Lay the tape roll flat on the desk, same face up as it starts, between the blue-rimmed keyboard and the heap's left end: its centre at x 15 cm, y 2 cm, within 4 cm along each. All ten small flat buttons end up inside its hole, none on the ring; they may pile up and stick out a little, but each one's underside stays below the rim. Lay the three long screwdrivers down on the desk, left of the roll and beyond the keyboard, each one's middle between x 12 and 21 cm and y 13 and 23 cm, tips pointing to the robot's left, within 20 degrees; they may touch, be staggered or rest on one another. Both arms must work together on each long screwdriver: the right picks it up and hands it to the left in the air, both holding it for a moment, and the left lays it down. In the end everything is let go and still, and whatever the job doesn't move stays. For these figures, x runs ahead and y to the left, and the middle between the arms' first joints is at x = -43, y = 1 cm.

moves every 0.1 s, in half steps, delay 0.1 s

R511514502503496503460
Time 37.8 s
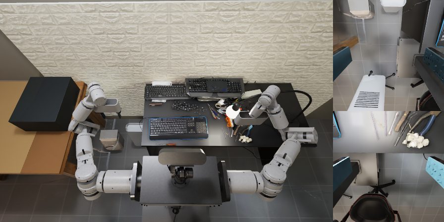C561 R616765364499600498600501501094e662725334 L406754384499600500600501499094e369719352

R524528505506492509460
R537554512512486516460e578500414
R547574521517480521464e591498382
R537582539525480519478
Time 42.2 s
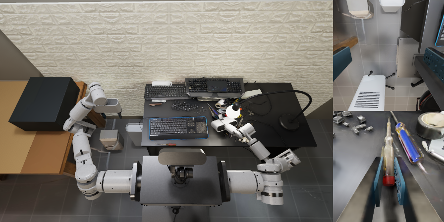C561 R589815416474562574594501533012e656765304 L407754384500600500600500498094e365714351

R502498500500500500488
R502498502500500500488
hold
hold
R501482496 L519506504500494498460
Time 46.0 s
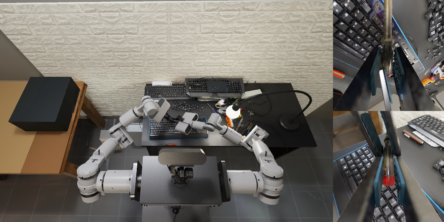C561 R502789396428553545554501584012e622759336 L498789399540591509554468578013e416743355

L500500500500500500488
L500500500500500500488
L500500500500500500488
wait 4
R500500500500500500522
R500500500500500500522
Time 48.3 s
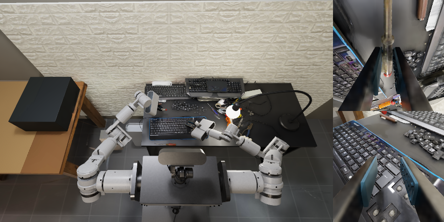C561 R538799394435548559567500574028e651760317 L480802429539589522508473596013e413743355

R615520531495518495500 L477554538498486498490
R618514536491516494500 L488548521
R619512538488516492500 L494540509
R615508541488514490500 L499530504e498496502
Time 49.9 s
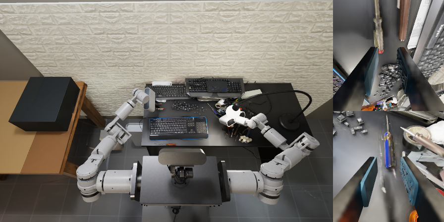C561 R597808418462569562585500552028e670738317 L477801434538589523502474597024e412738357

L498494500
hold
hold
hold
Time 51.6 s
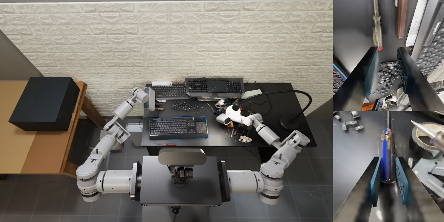C561 R593816424459570559582500557016e664742321 L477799435539589524502473596024e411736358

R503486485 L503486493500506502516
R506472472 L507472486500512502516
R491460459504498501490 L514450470502522502508
R471452449507496505490 L519434455505530503500
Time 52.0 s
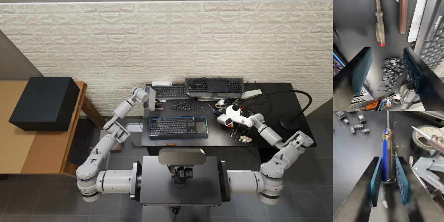C561 R592810419458568560582501557016e667741319 L479794431540589521511473596040e410735358

R430460450514494507490 L526432439505538505500
R401472458519494510490 L532436428505542505500
R390472462523492511490 L536452419505542505500
R387472461521492512490 L538466410505544505500
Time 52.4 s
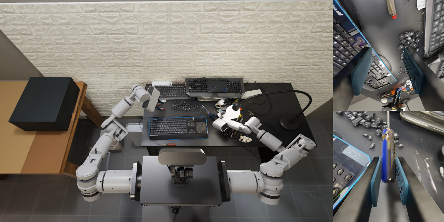C561 R574803409451557566580499560016e666745315 L486780416541590513540470586040e409732360

R387476461516490509490 L532482422505536505500
R386474465512490508490 L527492435505530503500
R381474470507490505490 L521498453503522503500
R382478474502490502490 L514500468500512502500
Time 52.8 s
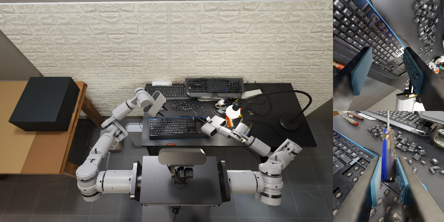C561 R549797402443548567575497566016e655758316 L491778402541591506560468574040e409733359

R382478476498490498490 L507500484500506500500e511512496
R377476479495488495490 L501502496e509510496
R376476484491486494490
R378476485488486492490e400482577
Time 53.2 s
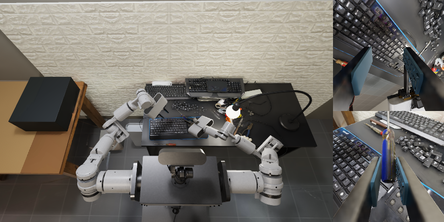C561 R524793397439552560570498572016e636763325 L492778400540591505562469572040e411734359

R391480489488488492490e405472571
R402480492490488492490
R429486495492492493490
R454490496495494495490
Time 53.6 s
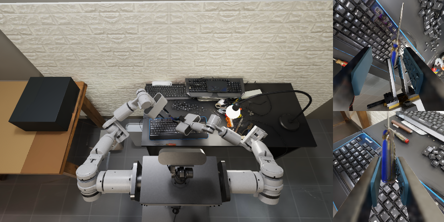C561 R504789396438560551564500577016e619759337 L492778400540591505562469572040e411734359

R479496496
R494498499
hold
hold
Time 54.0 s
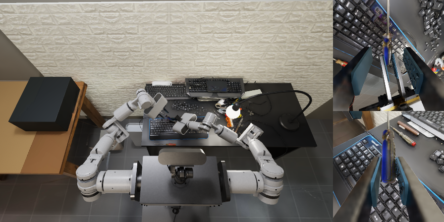C561 R502789395438562549563500578016e615757339 L492778400540591505562469572040e411734359

L509516502
L515532503
L519540502
L519540504
L517534503
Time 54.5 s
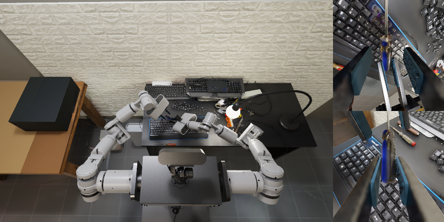C561 R502789395438562549563500578016e615757339 L496785400540591505562469572040e413737358

L512528499
L506516499500500500460
L502504500500500502460
L500500500500500500471
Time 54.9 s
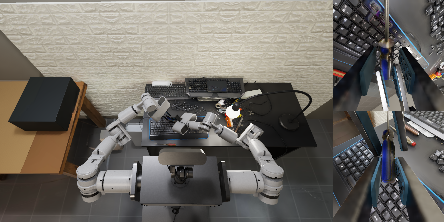C561 R502789395439562549563500578016e615757339 L497789400540592505562469572017e414739357

L500500502500500500483
L500500502500500500484
L502500500500500500484
hold
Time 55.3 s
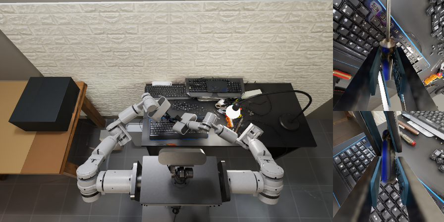C561 R502789395439562549563500578016e615757339 L497789400540592505562469572017e415739357

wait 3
R500500500500500500518
R500500500500500500518
R500500500500500500514
hold
hold
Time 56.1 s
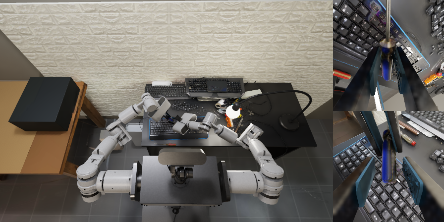C561 R502789395439562549563500578034e615757339 L497789400540592505562469572017e414739357

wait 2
R514502489 L488504511498492498490
R528504478 L474510522496484499490
R533518454499488496500 L455522538491470498490
R532532432499478494500 L438530552487460499490
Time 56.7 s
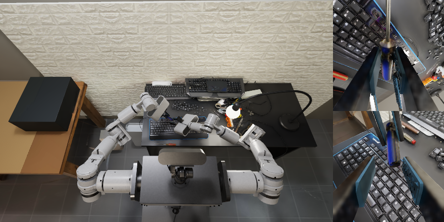C561 R506790390437562547559499581034e620757338 L493791405541591507552471580017e412739357

R516542423496464491500 L427534561487456499490
R497548421496452489500e537462519 L424534565485452497490
R505540417494452489500 L424538565485452497490
R519536408493454487500 L426538565487452497490
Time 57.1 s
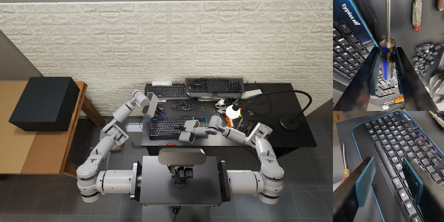C561 R507799371431568523530498596034e629753339 L477799418539591510520481596017e407740356

R519534418494460489500 L441548551489466498490
R514532430494466493500 L459556537494480499490
R501530459495482497500 L480550523498490498490
R491528488498494498500 L492544510
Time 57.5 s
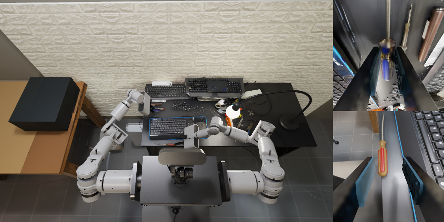C561 R510806358432573504506501600034e631750340 L467810428538592513502485599017e406740356

R493516497 L499532504
R498504498 L500524500
L500512500500500500514
L500504498500500500511
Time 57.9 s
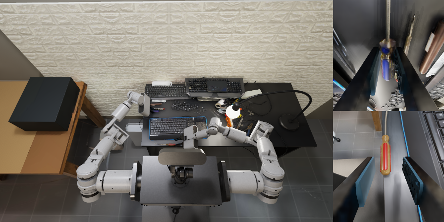C561 R509808357432573503505500600034e631751340 L466815428538592513502486599018e408741356

L500500500500500500508
hold
hold
hold
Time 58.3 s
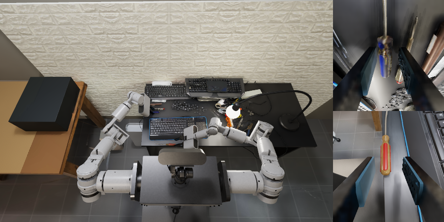C561 R509808357432573503505501600034e630751340 L466815428538592513502486599028e408741356

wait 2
L500482500
L500466500
L500446500
L500434500
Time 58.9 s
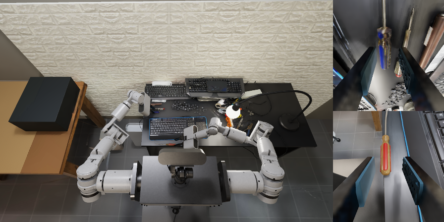C561 R509808357432573503505501600034e630751340 L467809428538592512502486599028e407740356

L500448502
L500464500
L500482500
hold
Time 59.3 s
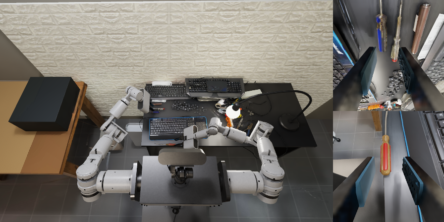C561 R509808357432573503505501600034e630751340 L467801428538592513502486599028e406737357

hold
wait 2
R491510496
R482520494500502500500
R480524494
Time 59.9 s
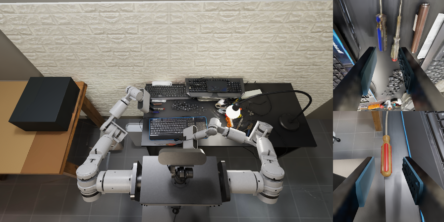C561 R507810357432573503505500600034e629752339 L467800428538592513502486599028e406737357

R483524497
R485524499
R488522501
R494512499500500500466
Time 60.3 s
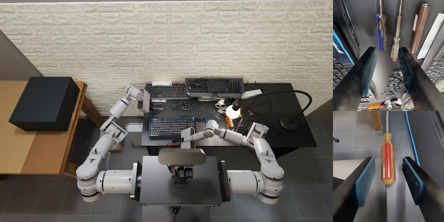C561 R504815357432573503506501600034e626755338 L467800428538592513502486599028e406737358

R498502498500500500466
R500500500500500500477
R500500500500500500485
R500500500500500500485
